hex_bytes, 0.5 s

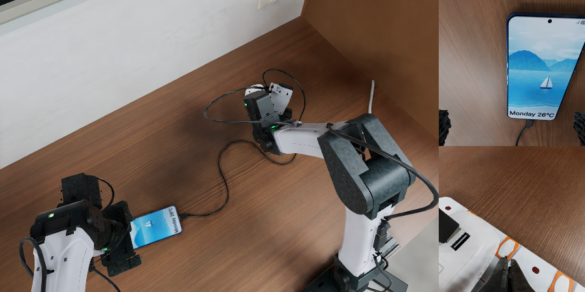R 175 711 476, 33 54 77, 92 -1 -38, 0. L -195 677 92, 21 98 7, -35 1 94, 89. Camera 764, 1 90 44, 100 -1 0

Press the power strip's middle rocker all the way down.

80280080A7F680E817FFF800800800800800800000
